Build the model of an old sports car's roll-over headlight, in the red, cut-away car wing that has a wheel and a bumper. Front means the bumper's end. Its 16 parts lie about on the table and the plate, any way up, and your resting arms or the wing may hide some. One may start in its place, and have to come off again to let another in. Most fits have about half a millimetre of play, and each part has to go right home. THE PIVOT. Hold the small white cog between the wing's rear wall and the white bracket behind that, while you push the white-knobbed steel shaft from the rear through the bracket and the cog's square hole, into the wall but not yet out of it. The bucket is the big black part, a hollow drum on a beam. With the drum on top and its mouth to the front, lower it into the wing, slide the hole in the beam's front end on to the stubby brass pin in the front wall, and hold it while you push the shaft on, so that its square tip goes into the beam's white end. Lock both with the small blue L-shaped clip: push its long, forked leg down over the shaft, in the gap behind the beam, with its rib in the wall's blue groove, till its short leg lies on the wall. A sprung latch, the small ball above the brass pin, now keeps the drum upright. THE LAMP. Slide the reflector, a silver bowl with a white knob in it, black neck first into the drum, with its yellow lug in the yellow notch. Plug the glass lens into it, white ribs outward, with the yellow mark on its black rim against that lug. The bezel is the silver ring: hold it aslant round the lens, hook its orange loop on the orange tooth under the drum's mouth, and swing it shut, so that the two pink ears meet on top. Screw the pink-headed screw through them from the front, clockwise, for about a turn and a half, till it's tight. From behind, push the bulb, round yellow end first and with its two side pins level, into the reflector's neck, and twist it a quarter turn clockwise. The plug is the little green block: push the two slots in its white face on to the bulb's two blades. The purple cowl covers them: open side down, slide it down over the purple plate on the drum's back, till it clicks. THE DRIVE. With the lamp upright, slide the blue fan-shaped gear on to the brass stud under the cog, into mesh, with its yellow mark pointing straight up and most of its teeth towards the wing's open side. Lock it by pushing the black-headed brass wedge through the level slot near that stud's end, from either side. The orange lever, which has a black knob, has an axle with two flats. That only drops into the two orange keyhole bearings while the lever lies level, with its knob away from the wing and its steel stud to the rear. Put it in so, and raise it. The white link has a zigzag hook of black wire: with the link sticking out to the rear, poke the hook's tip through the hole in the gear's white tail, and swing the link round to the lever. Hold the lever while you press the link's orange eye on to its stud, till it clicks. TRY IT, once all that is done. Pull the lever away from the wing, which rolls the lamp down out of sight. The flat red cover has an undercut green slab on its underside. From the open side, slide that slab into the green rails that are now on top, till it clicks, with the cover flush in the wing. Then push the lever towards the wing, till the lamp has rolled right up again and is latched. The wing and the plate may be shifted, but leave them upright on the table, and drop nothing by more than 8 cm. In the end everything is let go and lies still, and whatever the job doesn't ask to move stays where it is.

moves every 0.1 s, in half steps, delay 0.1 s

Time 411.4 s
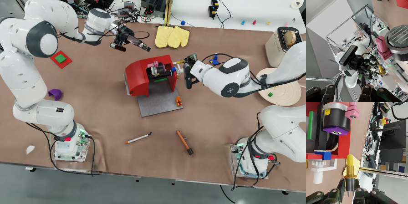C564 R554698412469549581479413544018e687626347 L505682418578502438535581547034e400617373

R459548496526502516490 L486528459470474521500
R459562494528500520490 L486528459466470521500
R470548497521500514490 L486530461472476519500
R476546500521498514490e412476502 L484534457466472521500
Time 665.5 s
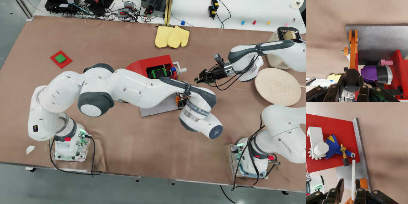C564 R577739405423564501564577500021e686622341 L554734374480562576403499476026e459646338

R496496504 L520540430490502497490
R494496503 L518540434490502497490
R494496503 L518540434490502497490
R494496503 L518540434490502497490
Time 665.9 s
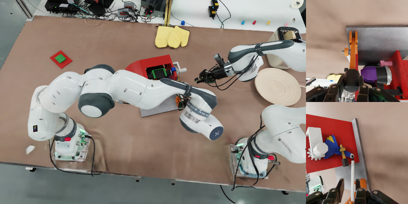C564 R577739406423564501564577500021e685621341 L555734374480562576403499476026e459647338

R494496503 L518540434490502497490
R494496503 L517536440490502497490
R494496503 L515534446490502497490
R494496503 L513532449490502497490
R494496503 L514530455490502497490
R494498503 L512526459490502497490
R496498500 L510526461490502497490
L511524463490502497490
L511524465490502497490
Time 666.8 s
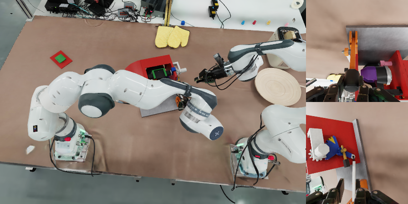C564 R577739406423564501564577500021e685621341 L555734374480562576403499476026e459647338

L511524465490502497490
L511524465490502497490
L511524465490502497490
L511524465490502497490
L511524465490502497490
L511524465490502497490
L511524465490502497490
L509522467492502497490
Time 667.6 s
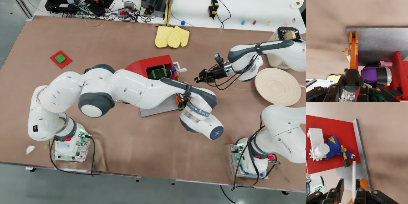C564 R577739406423564501564577500021e685621341 L555734373480563576403499476026e459647338

L509522469492502499490
L507522471492502499490
L507520471492502499490
L507520471492502499490
L507520471492502499490
L507522471492502499490
L507520471492502499490
L507520471492502499490
L507520471492502499490
L507520471492502499490
L509520463502500500490
L510520455512500503490
L511522449518500504490
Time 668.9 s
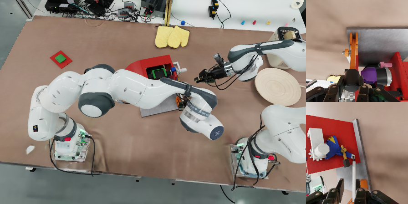C564 R577739406423564501564577500021e685621341 L555734373480563575403499476026e460647338

L513524447523500506490
L511522451520500504490
L510520457516502504490
L509516465510502503490
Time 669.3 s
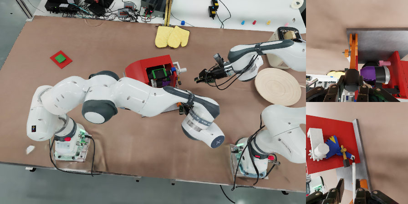C564 R577739406423564501564577500021e685621341 L556736369479556580403499475026e462652334

L507514471506502501490
L506510477
L504508482
L503504490
